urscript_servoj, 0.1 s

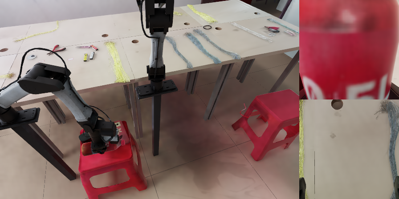R joints -13 77 98 -84 -5 -12, 273 -389 305, 47 -2 -88, 0 -100 2, 98. L joints -110 150 73 -13 0 -17, -125 2 -219, -1 1 -100, -100 6 1, 60. Camera -605 -137 597, 66 -18 -73, -28 -96 -2
servoj([-0.2306, 1.3383, 1.7101, -1.4599, -0.0899, -0.2154]) # right
rq_move(0) # right
servoj([-1.9225, 2.6176, 1.2689, -0.2274, 0.0065, -0.2901]) # left
rq_move(99) # left

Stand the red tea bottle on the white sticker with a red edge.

servoj([-1.9102, 2.5935, 1.2517, -0.2271, 0.0035, -0.2842]) # left
rq_move(204) # left
